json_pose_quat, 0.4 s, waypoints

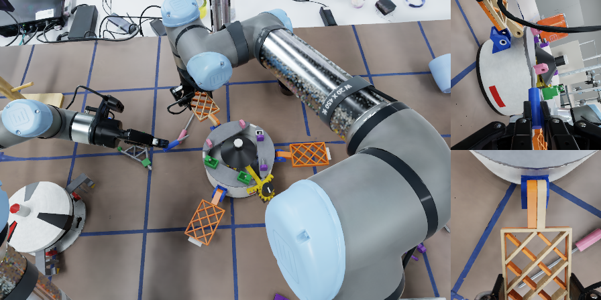R 662 79 96, 0 0 -100, -51 86 0, 66. L 512 169 128, -16 -96 -25, -34 -18 92, 13. Camera 171 -8 803, 42 2 -91, -4 -100 -4
{"right": {"position": [0.662, 0.079, 0.096], "rotation": [0.001, -0.264, 0.965, 0.001], "gripper": 0.066}, "left": {"position": [0.512, 0.169, 0.128], "rotation": [0.612, 0.768, -0.183, 0.044], "gripper": 0.013}}

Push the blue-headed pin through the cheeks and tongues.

{"right": {"position": [0.661, 0.079, 0.091], "rotation": [0.000, -0.263, 0.965, 0.001], "gripper": 0.026}, "left": {"position": [0.512, 0.169, 0.127], "rotation": [0.613, 0.768, -0.181, 0.043], "gripper": 0.000}}
